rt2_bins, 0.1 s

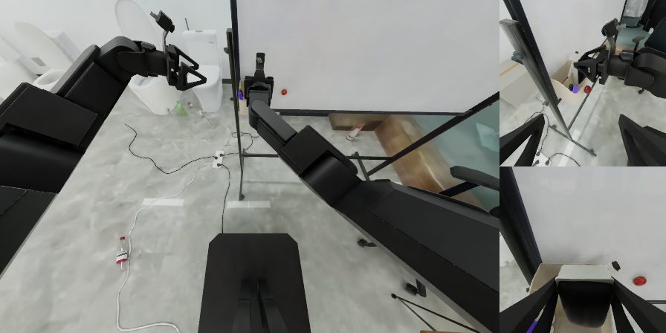R 788 -11 1027, 98 -5 -18, -5 -100 -1, 54. L 692 185 1104, 39 -82 -42, -90 -43 -1, 85. Base. Camera 218 26 1337, 50 0 -87, 0 -100 0

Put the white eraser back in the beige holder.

0 128 129 119 127 130 129 133 128 128 128 128 128 128 39 128 128 128
